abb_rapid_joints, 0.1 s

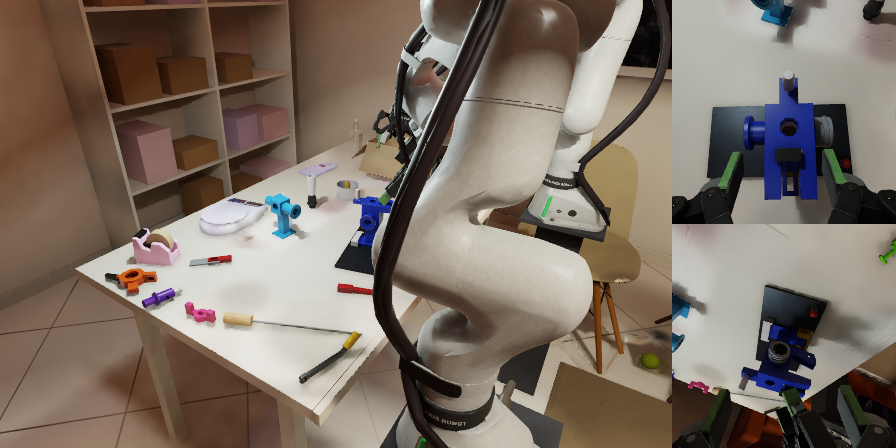R joints 9 -7 25 -138 39 142 67, 414 -142 232, 2 43 -90, -87 -44 -23, 86. L joints -88 15 26 -123 44 136 -109, 358 5 167, 57 15 -80, 25 -97 -1, 66. Camera -104 936 642, 49 -73 -48, -83 -55 -1
T_ROB_R: MoveAbsJ [8.6,-6.6,25.0,-138.4,39.4,141.8,66.7], vmax, fine, tool0;
T_ROB_R: g_MoveTo 85.6;
T_ROB_L: MoveAbsJ [-88.3,15.4,25.7,-123.5,44.3,136.0,-109.1], vmax, fine, tool0;
T_ROB_L: g_MoveTo 65.8;

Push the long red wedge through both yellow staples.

T_ROB_R: MoveAbsJ [8.4,-6.1,24.9,-138.0,38.7,141.7,66.6], vmax, fine, tool0;
T_ROB_R: g_MoveTo 81.3;
T_ROB_L: MoveAbsJ [-88.3,15.4,25.7,-123.5,44.3,136.1,-109.1], vmax, fine, tool0;
T_ROB_L: g_MoveTo 64.0;
